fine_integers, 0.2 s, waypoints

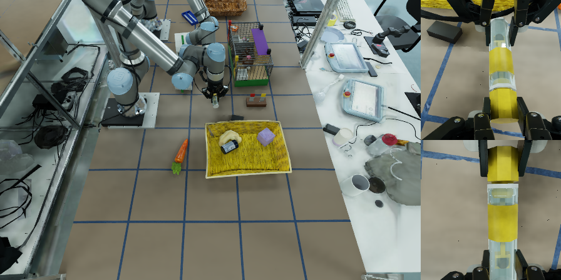R 450 -357 84, 0 0 -100, 99 16 0, 30. L 435 -256 79, 8 -69 -72, -99 -14 3, 30. Camera 428 -1120 979, 0 50 -87, 100 0 0
45035,-35704,8448,20416,23878,64,3023,43480,-25588,7931,19062,-16346,7461,3031

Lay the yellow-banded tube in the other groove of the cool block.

45036,-35691,8447,20437,23876,58,0,43475,-25887,7658,19103,-16330,7420,1
